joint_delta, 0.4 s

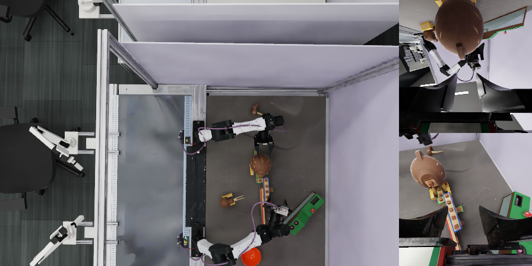R joints 20 111 80 -2 -48 -27, 443 -30 153, 27 89 -36, 96 -28 2, 83. L joints 11 110 89 -78 61 -72, 359 213 205, 9 -87 -48, 99 5 10, 47. Camera 56 289 2009, -3 2 -100, 100 1 -3

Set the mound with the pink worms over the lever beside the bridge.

R451583637421564518501 L487504518488486611501
